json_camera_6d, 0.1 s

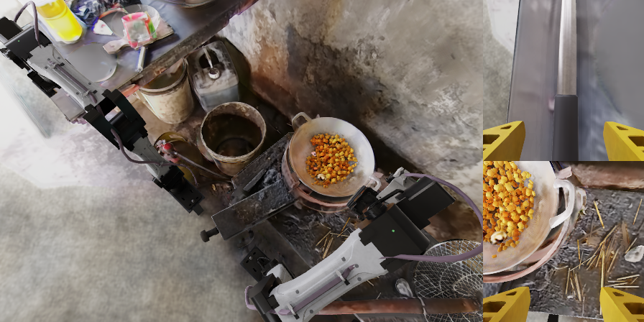R 312 109 599, 33 -1 94, 75 61 -26, 48. L -554 -240 774, -37 4 93, 65 -70 28, 55. Camera 907, 0 -37 -93
{"right": {"position": [0.312, 0.109, 0.599], "rotation": [0.568, -0.796, -0.210, 0.753, 0.605, -0.258], "gripper": 0.048}, "left": {"position": [-0.554, -0.240, 0.774], "rotation": [-0.665, -0.710, -0.233, 0.651, -0.703, 0.285], "gripper": 0.055}}

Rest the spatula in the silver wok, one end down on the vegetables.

{"right": {"position": [0.312, 0.109, 0.599], "rotation": [0.568, -0.796, -0.210, 0.753, 0.605, -0.257], "gripper": 0.049}, "left": {"position": [-0.556, -0.239, 0.781], "rotation": [-0.660, -0.717, -0.225, 0.663, -0.697, 0.275], "gripper": 0.056}}
